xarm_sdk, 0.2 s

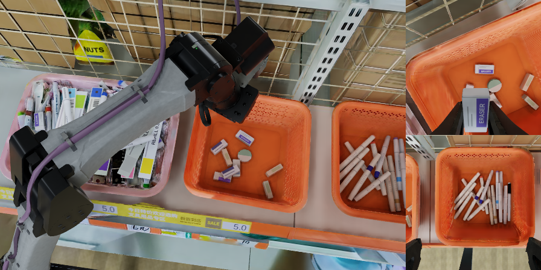R 272 -353 298, 46 1 -89, 1 -100 -1, 90. L 376 -31 175, 27 -22 -94, -44 -89 9, 19. Camera 53 -14 803, 37 5 -93, 13 -99 0
right.set_servo_cartesian([272.2, -352.5, 297.9, -179.6, -27.3, 0.5])
right.set_gripper_position(850)
left.set_servo_cartesian([375.8, -31.2, 174.8, 174.8, -20.0, -24.6])
left.set_gripper_position(183)

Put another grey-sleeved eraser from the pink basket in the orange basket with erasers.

right.set_servo_cartesian([272.1, -352.5, 297.9, -179.6, -27.3, 0.5])
left.set_servo_cartesian([374.6, -73.4, 170.2, 174.1, -22.6, -25.6])
left.set_gripper_position(130)
